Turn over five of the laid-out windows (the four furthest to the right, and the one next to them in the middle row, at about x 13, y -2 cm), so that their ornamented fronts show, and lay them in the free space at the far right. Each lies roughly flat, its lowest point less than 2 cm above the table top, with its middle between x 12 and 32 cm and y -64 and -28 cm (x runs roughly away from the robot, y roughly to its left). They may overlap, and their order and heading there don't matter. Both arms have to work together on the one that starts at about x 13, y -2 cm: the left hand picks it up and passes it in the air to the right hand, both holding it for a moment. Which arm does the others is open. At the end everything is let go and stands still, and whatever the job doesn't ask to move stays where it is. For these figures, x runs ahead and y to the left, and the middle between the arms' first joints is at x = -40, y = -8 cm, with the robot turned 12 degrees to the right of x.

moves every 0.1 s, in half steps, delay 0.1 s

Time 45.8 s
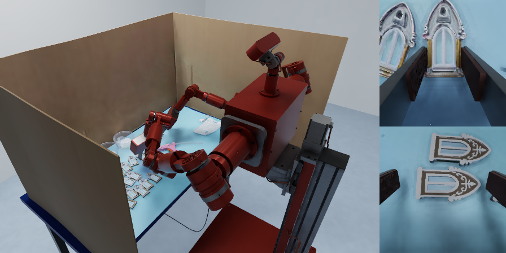C534 R455727569444583504511503599094e563679555 L438731519474594522566500575035e466664436

R503492490493498500500 L500492500500498497491
R503486488492498499500 L500484500503496493490
R503482488489500498500 L505478504508492484490
R503482488489500498500 L509476506511486475490
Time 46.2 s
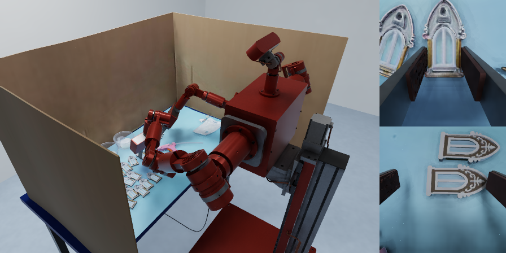C534 R456725565445583498510509599094e562678555 L438729520478595524564496577035e465663436

R505482486488500497500 L512476506513484471490
R505480484486500498500 L515476507513486471490
R505480484484500499500 L517478507512486469490
R505482484483500497500 L516476508512484469490e474488484
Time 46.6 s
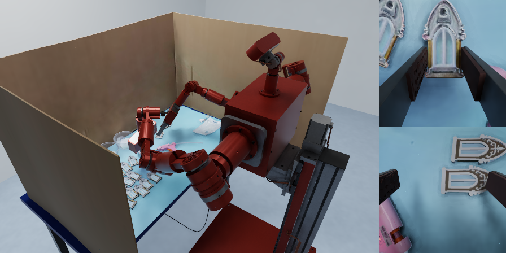C534 R456721562446583489510519598094e561676556 L442724522496595531553475581034e462662434

R504482485483502497500 L516476508513484471490e470490480
R504480485483502497500 L513476508513484471490
R505480484482500498500 L513476508513484471490
R505480484480502500500 L516476508513486471490
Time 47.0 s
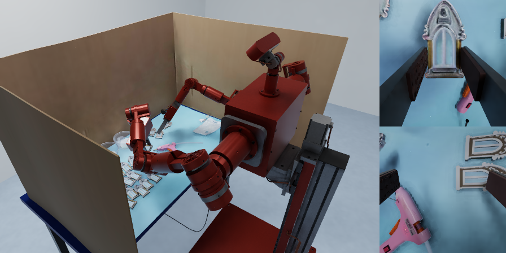C534 R457717558447582479511531594094e560673557 L445719523513591540535458584034e457661430

R505482484481502501500 L516476508512486469490
R504480485481502501500 L516476508512484469490e485506479
R504482485480504500500 L516476508513484471490e484512475
R505482484480504502500 L513478508512484472490
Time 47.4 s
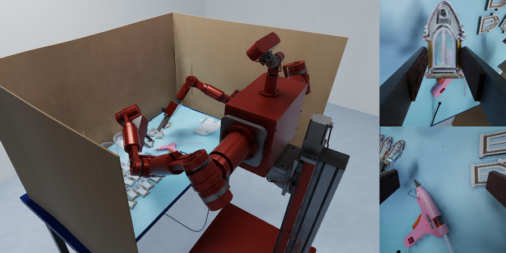C534 R458712555447578468512545588094e560673558 L449714525528581551513444582034e455664426

R505480484479504505500 L516478508512484472490
R505482484479504505500 L516476508513486471490
R505482484479504508500 L515478507512486469490
R505482484477504509500 L516478508512484469490
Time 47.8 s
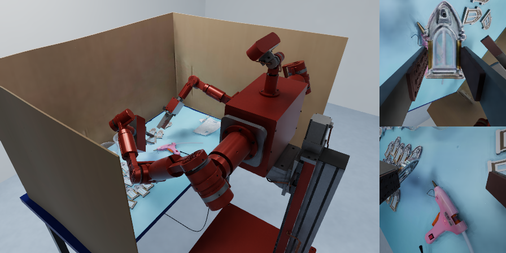C534 R459708551443570457513559580094e562675558 L452709527538568562491436576034e455669422

R505482484478504511500 L516476508513484471490
R505480484479504512500 L516478508513486471490e506530474
R505482484481504514500 L515478507512486469490e506528474
R504482485480504517500 L515478507512484469490
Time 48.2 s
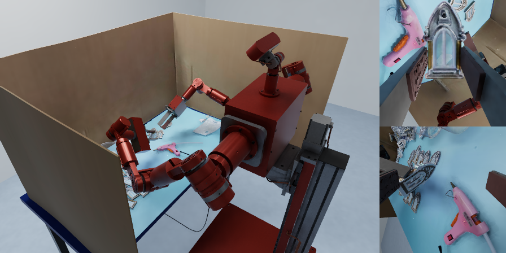C534 R460703547436557449509572568094e566680556 L456703529544552573467434567034e458675418

R505480484482504520500 L516478508513484471490
R505480484482502520500 L515478507513484471490
R505482484481502521500 L513478508512484469490
R504482485482502523500 L516476508512486469490
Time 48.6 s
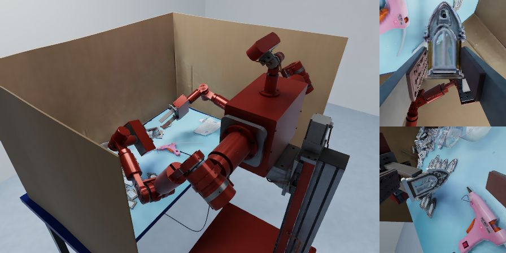C534 R461699545427539444499582558094e571687551 L458698530544534583444438556034e463683413

R505482484485500523500 L515476507513486471490
R504480485486500522500 L513478508513484471490e529532479
R505482486487500519500 L512478506512484469490e528530477
R503482488487500519500 L512478506512486469490
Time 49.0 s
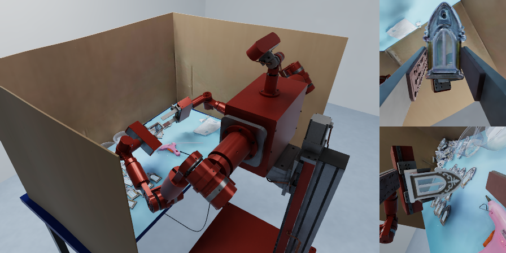C534 R462694542421519441485586549094e574691546 L461692533540515590425449542034e471690411

R503486490491500514500 L508484504510488476490
R503488493493500510500 L507488503509490481490
R500494497496500505500 L503494500505496489490
Le491500491
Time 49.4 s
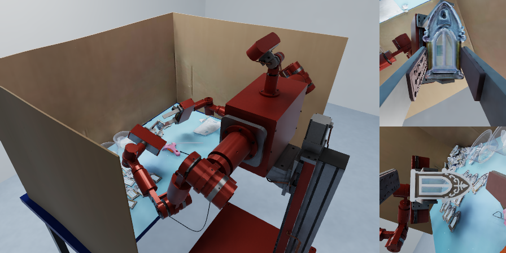C534 R463691540420507440476587543094e575692543 L463690533534503594415459532034e477695408

Le490500493
hold
hold
hold
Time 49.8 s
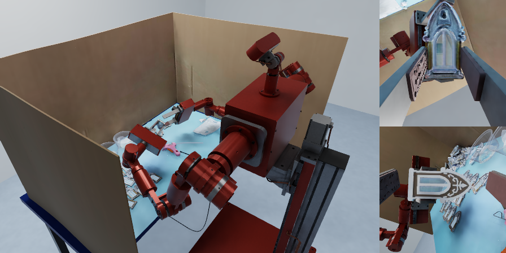C534 R463691540420507440476587543094e575692543 L463689533534502594414460532034e477695408

R499500491502500499500
R496502481503500498500
R495506479
R493506483
R493504487 Le484498485
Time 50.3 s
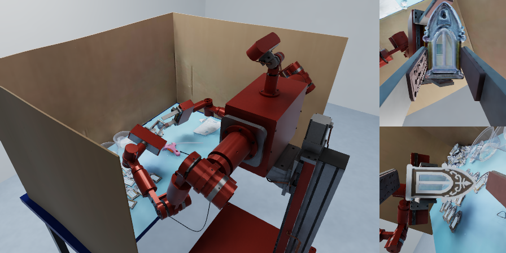C534 R462692537420508441477587543094e575693541 L463689533534502594414460532034e477695408

R496504491 Le481498484
R498502494500500500476e509506509
R498500497500500500476e509506513
R500502500502500499490
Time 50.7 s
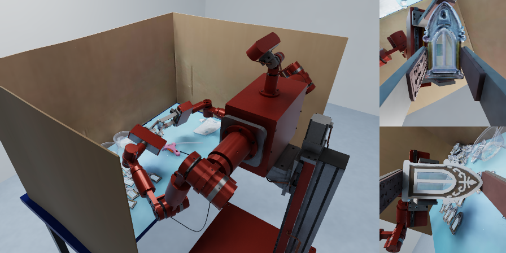C534 R461692534420508440476587544080e575693540 L463688533534502594414460532034e475695406

R500502500500500500492
R500500500500500500492 L500500500500500500514
R501498502500500500492 L500500500500500500509
R504500505 L496502495e487500485
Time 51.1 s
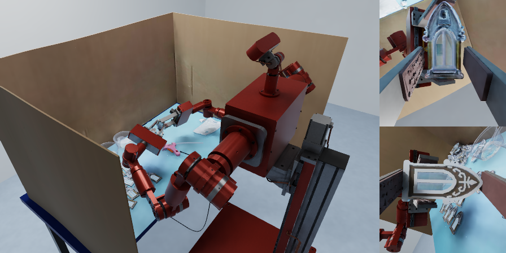C534 R461692535420508440477587544079e576693541 L463688533534502594414461532043e474695406

R504498509 L496504491e487500482
R505504516505504494490 L491510491497502507500
R505512521511508487490 L489514491496506515500
R506516523515510484490e519510516 L486516491494510519500
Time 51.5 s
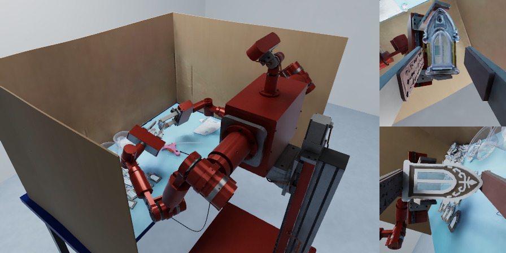C534 R462693537419512442480587546079e577694542 L461690532535504594416458533044e471694404

R506518525520512480490e518510519 L487516492492512523500
R506518525520512480490 L487514492493514525500
R508516524520512480490 L486514491493514525500
R508516524520514480490 L486514491493512525500
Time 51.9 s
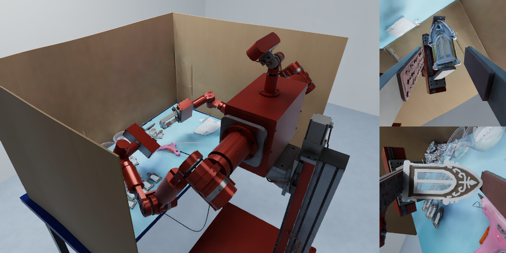C534 R463697542418532452498581558079e579695545 L459693530542515590428446543044e464688406

R506516525519512482490 L486516491493512525500
R506516525517510483490 L486516491493514525500
R506516525517512483490 L487514492493514525500
R506514525517512483490 L487514492493514525500
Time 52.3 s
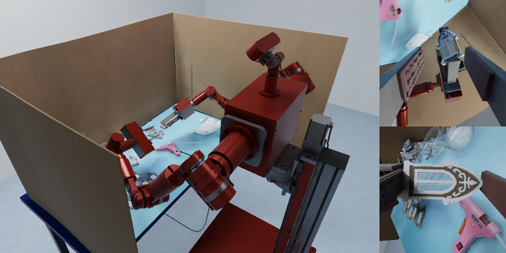C534 R465701547420549465515572568079e579694547 L456697528547528584444436552044e457681408

R506514523517510483490 L486516491493514525500
R508514524515510484490 L484516492493514525500
R508514524515510484490 L486516491493514525500
R505514524515510484490 L486514491493512525500
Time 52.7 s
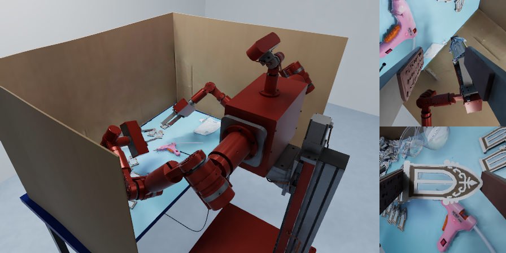C534 R466704553425563479530560574079e576692549 L453701526549541577463430561044e452674411

R505514524514510485490 L486516491493514525500
R508514524512508486490e490488517 L486516491493514525500
R506514523512508486490e489486518 L487514492493514525500
R506514525514508485490 L486516491493516525500
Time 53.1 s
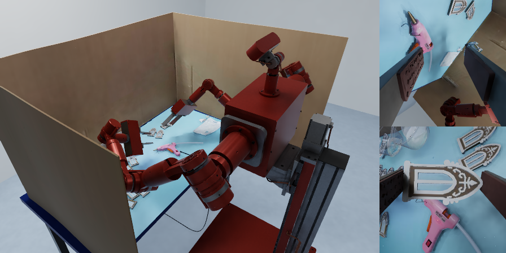C534 R467707557431572489540550577079e574690551 L450705524547553570481428567044e449668413

R506514525513508488490 L486516491493516525500
R506512523512508489490 L485514493493514525500
R506514523511508487490 L487516492493514525500
R506514523511508487490 L486516491493516525500
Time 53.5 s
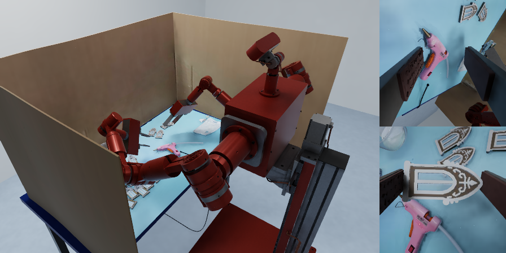C534 R469710564439580502550536578079e571687553 L447708522543566561505430572044e447662417

R506514523512506489490 L486516491492516523500
R506514523510506490490 L486516491492516523500
R508514524510506490490 L486516491495516524500
R506514523510506490490 L484516492495516524500
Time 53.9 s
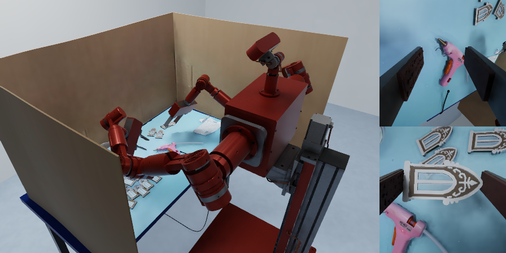C534 R471714569447584512557525578079e568684554 L444712520537577552527437573044e447657421

R506514523509506491490 L486516491492516523500
R506514523507506493490 L487516492492514523500
R506514523507506493490 L487516492492516523500
R506514523507504493490 L486516491492516523500
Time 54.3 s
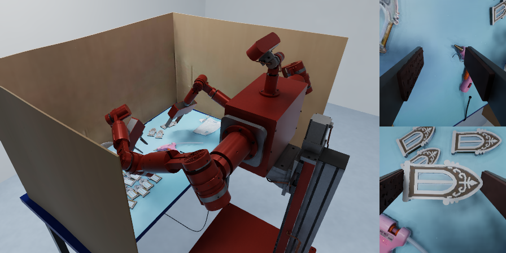C534 R472717573453586519562517577079e567683555 L441716518528585544546448572044e447654424

R506514523507504493490 L487516492492516523500
R506514523507504493490 L486518491492516523500
R505516521505504494490 L487516492492516523500
R505516521505504494490 L486518491492516523500
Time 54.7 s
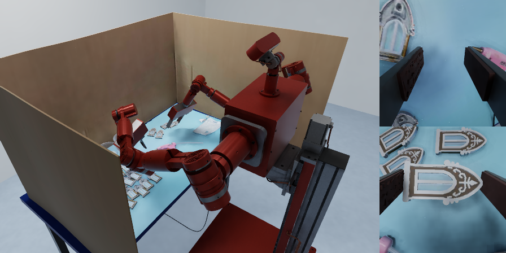C534 R474720578459588524565510576079e566682555 L438719516519591537561460569044e448652426

R506516523505502494490 L487518492492516523500
R505516521504502495490 L487518492492516523500e518514514
R505516521503504498490 L487516492491516521500e519518513
R505518521503502498490 L488518494491516521500
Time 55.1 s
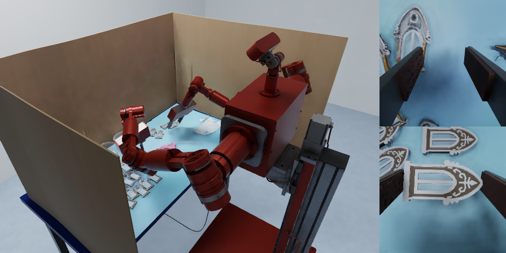C534 R475724582463588528567504574079e565681556 L435724514505596528576479561044e451653428

R507520520502502496490 L488518494492516523500
R506520518502502496490 L490520493492514523500
R505520516 L490522493491514521500e521526509
R504518512 L494518495494510512500e522528506
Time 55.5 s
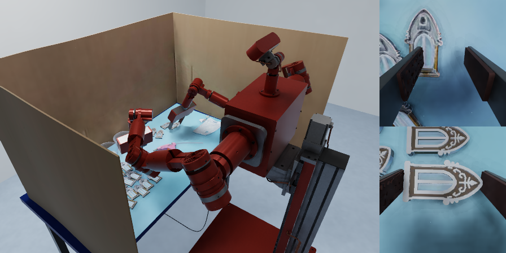C534 R476727585465589530568502573079e566681557 L432727513493597523584494553044e453655430

R503516508e503508490 L498518497
R501512504e501506487 L497514500
R500508500 L499510498
R500504500502500499516 L507506503
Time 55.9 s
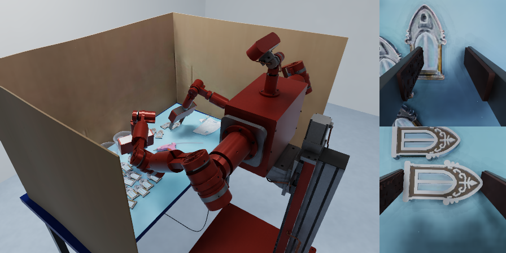C534 R476730589465588531569501573079e566682556 L431730512488597520587501549044e456658431

R500502500502500499516 L515502507
R499500498500500500506 L515502507e514512505
L516504508e515512507
L511504505
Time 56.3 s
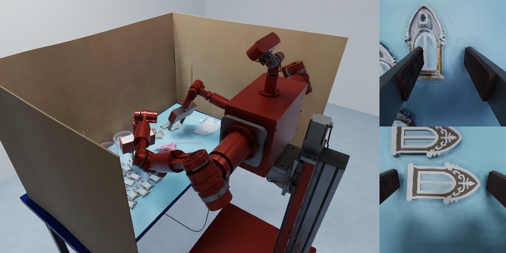C534 R476730589466589532569501573094e566682556 L433730514487597521587501549044e458659432

R500494500 L506496501
R500488500 L503490498
R506478498 L485480486
R509470496 L467472475
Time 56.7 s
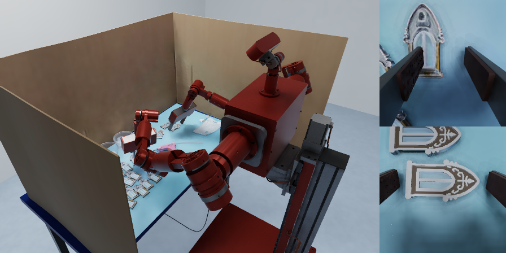C534 R477730588467589531569500573094e566682556 L435729514489597521587500549044e458659433

R506484498 L477484482
L493498493
hold
hold
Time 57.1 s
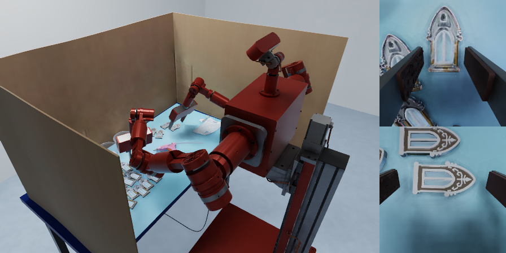C534 R477726587466589532568500573094e566682556 L430726511488597521587500550044e455659430

hold
R498500497 L498506501
R498500494 L500512503
R498500494498498501500 L501514502
R498500494 L501516502500502500500
R499500491497500500500 L500516500
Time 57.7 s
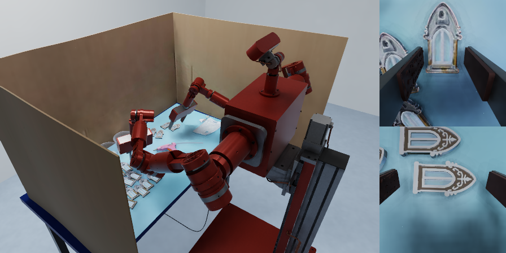C534 R477727587466589531568501573094e566682556 L431729511489597520587500550044e456659430

R497500492 L502514499
R497500492496498501500 L500512500
R497500492 L500510500
R498500494 L500506500500500500482
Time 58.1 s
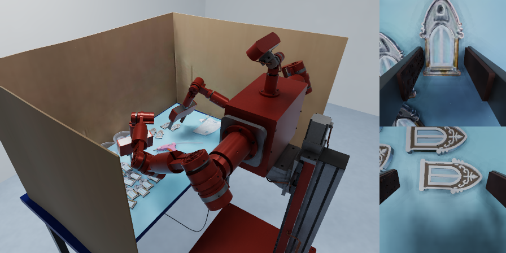C534 R477726585465589529567503574094e566682556 L431731511489597520587500549044e456660430

R498500494498498501500 L500504500500500500482
R500500493496498501500 L500500500501500502491
R500500493 L500500500500500500491
R496494488493498500500 L500494500500498497491
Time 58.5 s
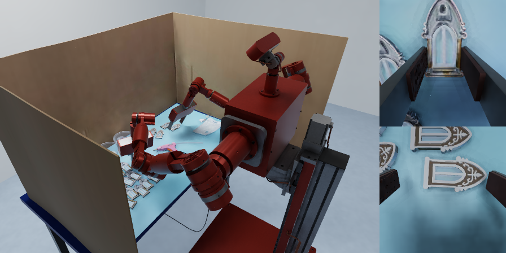C534 R476726584465590527567504574094e566681556 L431732511488597521587500549034e457661430

R494488482491496501500 L501482502504498495490
R493482480490496503500 L507480503508490484490
R493482480488496501500 L509480506510484476490
R494482477487494502500 L514478509510482473490
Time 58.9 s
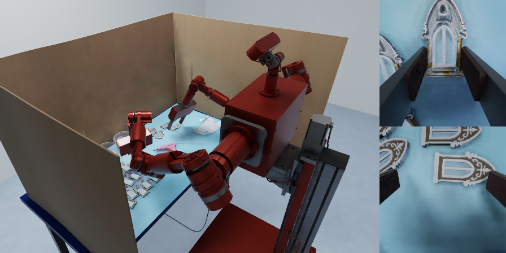C534 R476725581464591520565509575094e565680556 L432730512493597524585493552034e456660430

R492482476485494503500 L519476513512482472490
R492484476485496503500 L519478513512482472490
R494482475485496503500 L519480513510480470490
R494482475484494505500 L519478513509480471490
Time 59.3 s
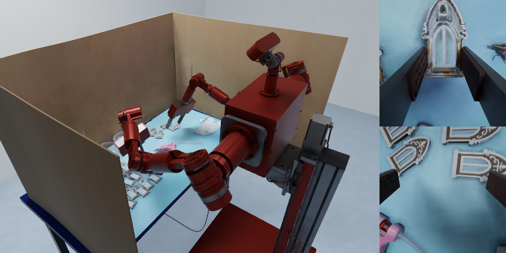C534 R474720575461592508562520576094e564678557 L436724515512594533572469562034e454659428

R492482476483494507500 L518476514510482473490
R492484476483496507500 L517478513512482472490e487498485
R492484476483496507500 L518478511510480470490e485500483
R492482476483494507500 L519478513509480471490
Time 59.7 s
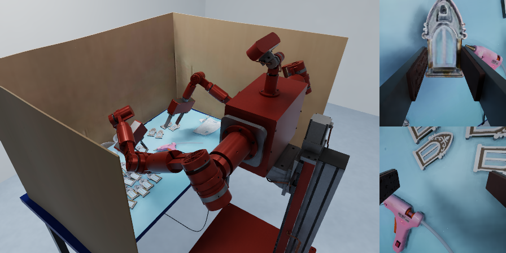C534 R472716569456589494557533575094e563678557 L441719517527586542553450569034e452659426

R494482475481494508500 L519478513509482471490
R494482475481496511500 L518478511509482469490
R492482476482496513500e505510489 L517478513509480469490
R492484476482496513500 L519478513508482470490
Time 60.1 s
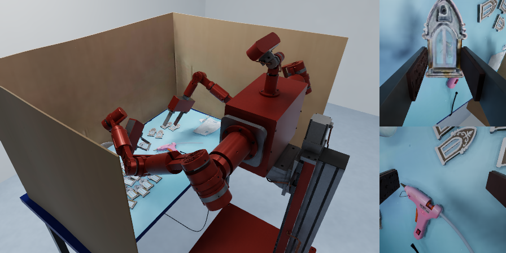C534 R470712564450584480551547572094e564678557 L445714520539576553529436571034e452661424

R492484476483498515500 L519480513508482470490
R492482476485496516500 L518478514509482469490
R494482475483496517500 L518478511509482469490
R494482475484496519500 L518478511508482470490
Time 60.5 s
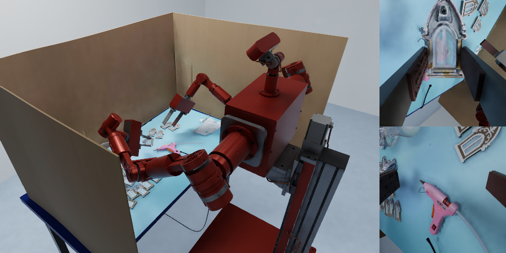C534 R469708559441575469543561566094e566681555 L449709523547562563503427569034e453666421

R492484476487496519500 L518480511507484468490e504524482
R492482476485496521500 L518480511508484467490e507524483
R494482475486494522500 L517478513509484469490
R494482475488494524500 L519478513508484467490
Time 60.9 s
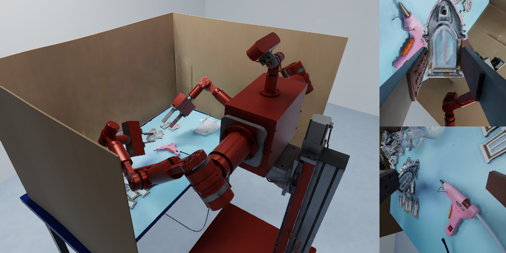C534 R467704554432561459530574561094e570686552 L453704526551546573476426563034e455672418

R492482476488496524500 L519478513508484467490
R492482476488496524500 L518480511508486467490
R493482473488494524500e522518489 L518480511508486467490
R493482473487492527500e520516490 L519478513508486470490
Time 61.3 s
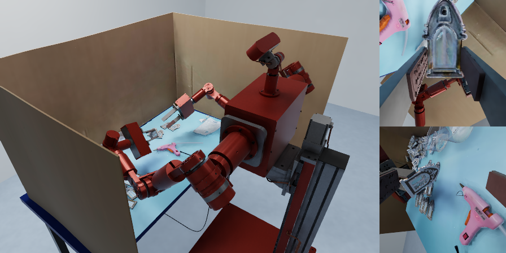C534 R465699548423543452512583554094e574690547 L456699529551528581451432554034e461680415

R494482477488492528500 L518478511508486470490
R494482477489494525500 L518478511508486467490e527532483
R494482477490494524500 L518480511510488466490e527530483
R495482479492494523500 L514482509509488469490
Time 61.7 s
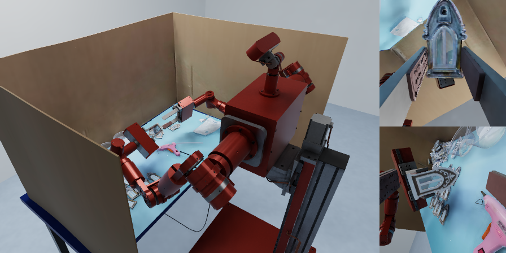C534 R464695543420523445491587548094e576692545 L460693532547510588430443543034e468687413

R497482482492494520500 L511480509509486469490
R498486487493494515500 L510484507507488473490
R497490490495496511500 L508488504506492478490
R496494495499498506500e506502508 L504494502505496489490e503508488
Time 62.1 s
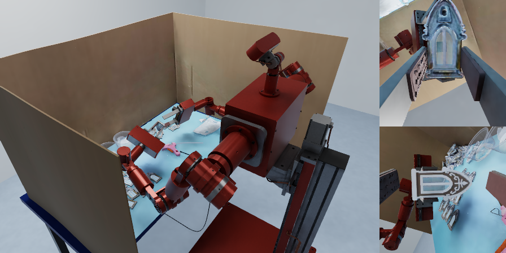C534 R463692540420509441478587543094e576693543 L462690533539495592416458534034e475692412

Re507504510 Le492502489
hold
hold
hold
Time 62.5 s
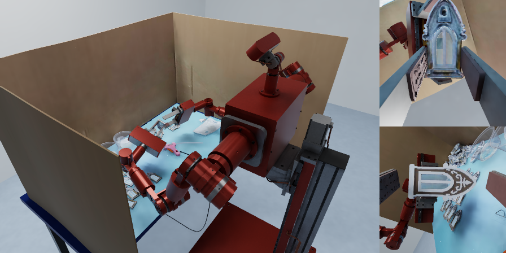C534 R463692538421507440476587543094e576693543 L463689534538492592414460532034e476693411

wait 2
R499502496
R497506492503500498500
R495508489
R492506486 Le486498488
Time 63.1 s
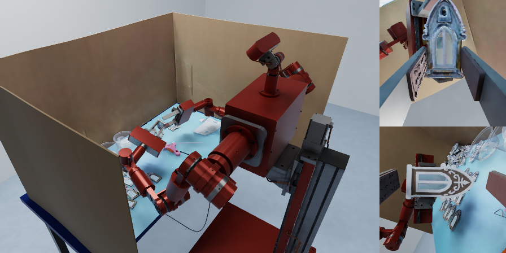C534 R463692539420508440477587543094e576693543 L463689534538492592414460532034e476693411

R493504487 Le482498486
R496504491
R496502495500500500476
R498500497500500500476
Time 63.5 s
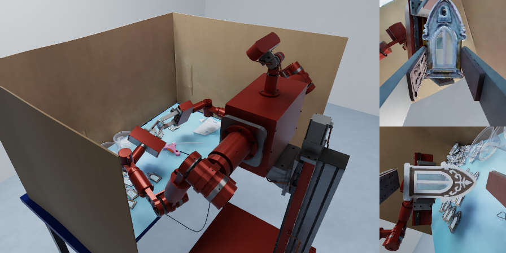C534 R461693537420509440477587544094e576693542 L463689534538492592414460532034e474693409

R499500498503500500491e509506509
R500502500501500502492e510506510
R501502502500500500492 L502500499500500500517
R501500502500500500492 L499500498500500500517
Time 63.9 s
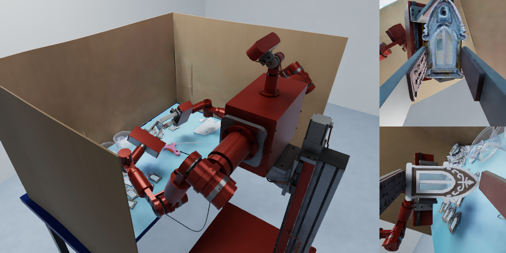C534 R461693536420508441477587544079e577693543 L462689534537493593414460531034e474693409

R502498503 L496502495500500500507e485498486
R505496506 L496504491e483500483
R505508514511502495490 L493506487
R503520518519502489490 L492506486
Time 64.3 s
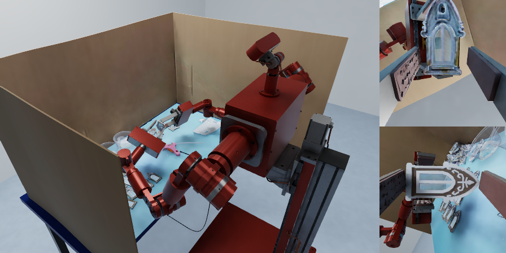C534 R461693536420510440477586545079e577693544 L462689533538492592414460532050e472693407

R501522519527500486490 L491506484
R503522518531500482490 L493506483
R504522519531502482490 L493506483
R504522519533502484490 L491508484
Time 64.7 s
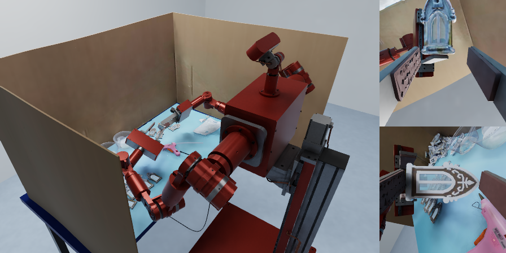C534 R462698540422531445488578562079e576692548 L460690530537493592414460531050e471694404

R501522519530500483490 L491508484
R501522519528500484490 L491506484
R503522518528502484490 L491506484
R503522518527502486490 L493506483
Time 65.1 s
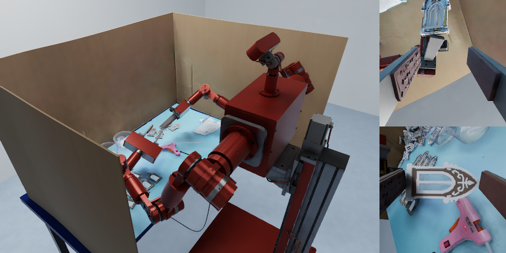C534 R463703544427552455497563578079e574689552 L459692526537493592414460531050e471694402

R503522518525500487490 L496504491
R505522516525500487490
R503522518523500488500
R503522518523500488500
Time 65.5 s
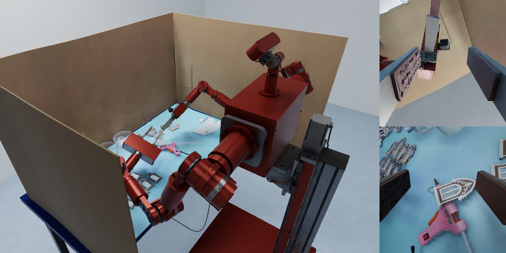C534 R463707548433567467503546589070e571687555 L458692525537492592414460531050e471694401

R503522518521500488500
R500500500500500500500
R500500500500500500500
R502510503505500496500
